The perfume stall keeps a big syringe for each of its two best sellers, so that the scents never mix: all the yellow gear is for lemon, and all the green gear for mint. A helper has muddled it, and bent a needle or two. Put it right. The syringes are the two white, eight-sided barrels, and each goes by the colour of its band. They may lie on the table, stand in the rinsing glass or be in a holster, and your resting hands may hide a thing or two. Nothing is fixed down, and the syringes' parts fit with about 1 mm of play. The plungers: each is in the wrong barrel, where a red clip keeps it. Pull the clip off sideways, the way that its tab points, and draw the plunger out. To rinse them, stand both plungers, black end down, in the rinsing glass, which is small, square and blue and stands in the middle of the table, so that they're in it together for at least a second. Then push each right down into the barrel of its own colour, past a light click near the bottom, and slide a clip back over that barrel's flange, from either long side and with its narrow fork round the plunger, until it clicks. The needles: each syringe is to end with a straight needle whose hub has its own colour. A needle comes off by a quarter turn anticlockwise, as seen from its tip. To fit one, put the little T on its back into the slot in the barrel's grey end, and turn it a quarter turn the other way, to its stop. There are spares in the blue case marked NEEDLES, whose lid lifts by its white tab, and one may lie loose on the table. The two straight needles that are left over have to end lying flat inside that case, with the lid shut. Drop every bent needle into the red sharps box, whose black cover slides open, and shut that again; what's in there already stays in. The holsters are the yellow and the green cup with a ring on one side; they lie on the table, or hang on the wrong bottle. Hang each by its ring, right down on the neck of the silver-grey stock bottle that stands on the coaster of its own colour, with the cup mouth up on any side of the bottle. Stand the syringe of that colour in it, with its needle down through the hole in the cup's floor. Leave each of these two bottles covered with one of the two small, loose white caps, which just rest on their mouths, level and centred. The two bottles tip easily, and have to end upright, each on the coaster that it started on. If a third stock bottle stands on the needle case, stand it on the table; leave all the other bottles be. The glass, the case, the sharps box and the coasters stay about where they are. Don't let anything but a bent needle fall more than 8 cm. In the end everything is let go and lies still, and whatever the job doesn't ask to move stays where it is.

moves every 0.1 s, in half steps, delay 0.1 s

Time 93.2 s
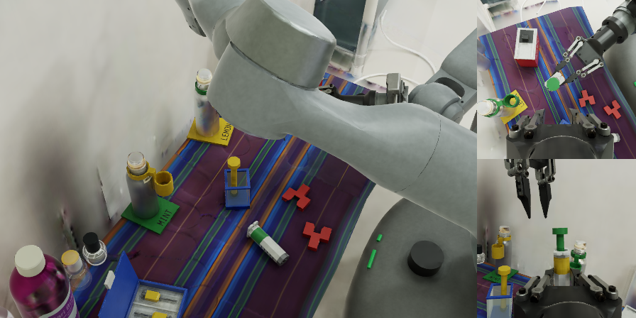C552 R518732462403517520518487598025e657690502 L509712452520596517564501423037e508608355

L516486522498504502500
L520492514498504502500
L520492512498506502500
L514492509
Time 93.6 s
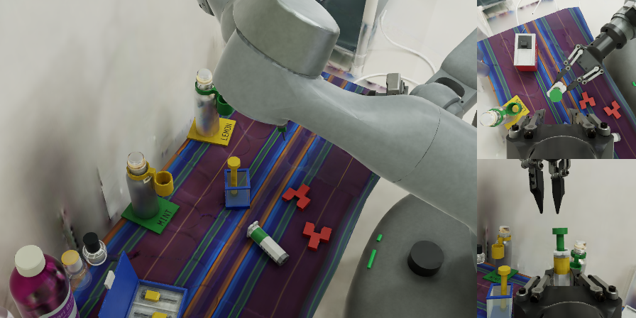C552 R518732462403517520518487598025e657690502 L512709456519597514561500420037e509609360

L511494508498504502500
L509496506
L509496506e499508506
L507494506498502502500e497508504
